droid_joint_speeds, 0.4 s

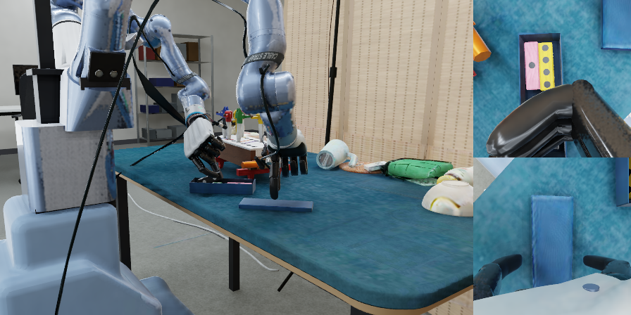R joints 48 -78 -40 -74 -85 79 2, 303 -297 37, -19 17 -97, 69 72 -1, 69, tips -10 82 130, -22 138 146, -25 79 89, -39 79 74, -58 82 68. L joints -91 -109 13 -51 125 60 20, 257 -125 46, 29 -23 -93, -67 -74 -3, 17, tips 2 98 117, 24 113 142, 24 77 86, 39 75 74, 56 75 66. Camera -234 -966 266, 54 82 -18, 84 -55 0

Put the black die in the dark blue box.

[0.00, 0.00, 0.00, 0.00, 0.00, 0.00, 0.00, 0.27, 0.000, 0.000, 0.000, 0.000, 0.000, 0.000, 0.000, 0.000, 0.000, 0.000, 0.000, 0.000, 0.000, 0.000, 0.000, 0.07, 0.00, 0.02, -0.03, 0.01, 0.00, 0.08, 1.00, 0.000, 0.000, 0.000, 0.000, 0.000, 0.000, 0.000, 0.000, 0.000, 0.000, 0.000, 0.000, 0.000, 0.000, 0.000]
